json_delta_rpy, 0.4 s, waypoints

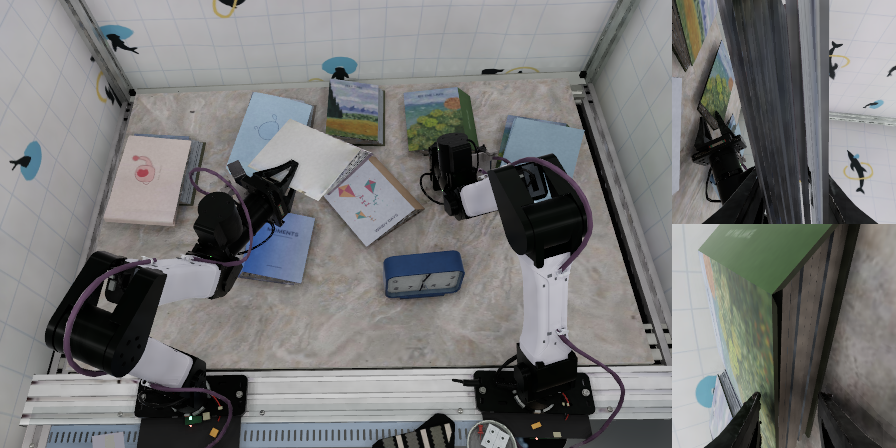R 521 -193 23, 87 3 -50, -49 -10 -86, 30. L 361 112 190, 80 -60 -2, 8 8 99, 25. Camera -172 -7 943, 49 5 -87, 0 -100 -5

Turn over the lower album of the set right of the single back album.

{"right": {"position": {"x": 12.1, "y": -3.3, "z": 23.0}, "rotation": {"roll": -0.3, "pitch": -5.7, "yaw": -1.6}, "grip": 0.10}, "left": {"position": {"x": 0.1, "y": 0.3, "z": -0.1}, "rotation": {"roll": 0.1, "pitch": 0.0, "yaw": 0.2}, "grip": 0.00}}
